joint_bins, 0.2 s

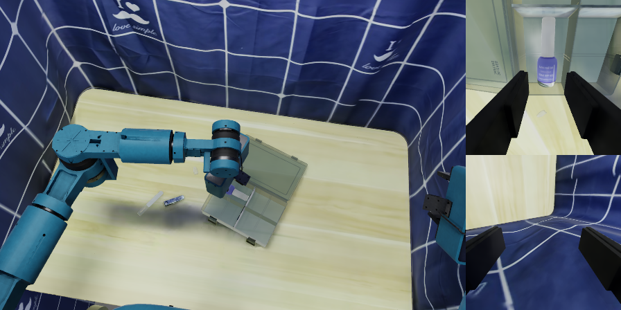R joints 79 108 64 116 -126 -38 35, 377 -395 362, 56 0 -83, 83 -1 56, 72. L joints 4 102 1 -71 -86 89 27, 446 24 76, 0 0 -100, -94 34 0, 34. Camera 70 -46 1138, 39 6 -92, 15 -99 0

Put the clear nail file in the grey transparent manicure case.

128 128 128 128 128 128 128 255 124 129 125 129 123 131 128 97
